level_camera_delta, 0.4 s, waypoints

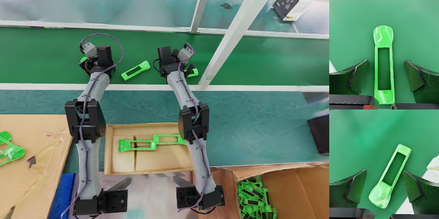R 151 661 496, 65 46 61, 67 3 -74, 86. L -333 687 499, -71 44 55, 62 0 79, 87. Camera 701, 7 93 35, 100 -8 0

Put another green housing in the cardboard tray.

R507527494498503500501 L492502500501497502496
